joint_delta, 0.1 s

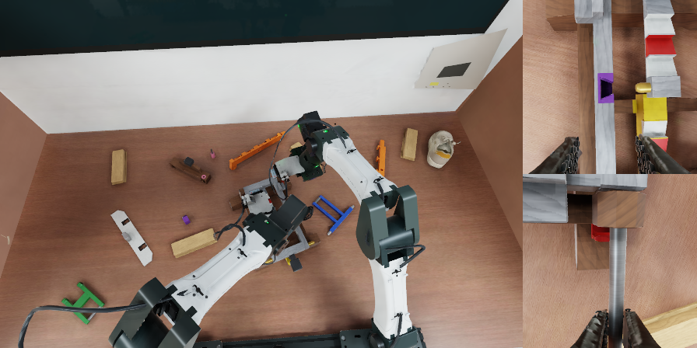R joints 14 132 113 -56 -11 -94, 486 -95 87, 19 23 -95, 91 31 26, 8. L joints -47 100 70 -44 -24 -61, 306 28 123, 47 9 -88, 29 -96 6, 36. Camera 57 43 865, 48 -3 -88, -7 -100 -1

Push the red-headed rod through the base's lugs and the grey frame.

R533495503498451513494 L500500500500500500501
